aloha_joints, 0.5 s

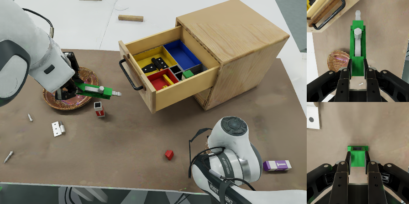R joints 3 -32 32 -167 24 136 111, 276 -208 30, 1 0 -100, -99 12 -1, 24. L joints -14 -42 -6 -127 -5 104 74, 372 236 394, 33 -8 -94, -94 0 -33, 25. Camera -2 -3 862, 57 3 -82, 5 -100 0
[-0.247, -0.733, -0.100, -2.219, -0.084, 1.817, 1.287, 0.28, 0.053, -0.551, 0.552, -2.921, 0.414, 2.382, 1.936, 0.28]

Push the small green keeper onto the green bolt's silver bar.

[-0.247, -0.733, -0.100, -2.219, -0.084, 1.817, 1.287, 0.15, 0.041, -0.693, 0.507, -2.851, 0.389, 2.169, 1.924, 0.15]
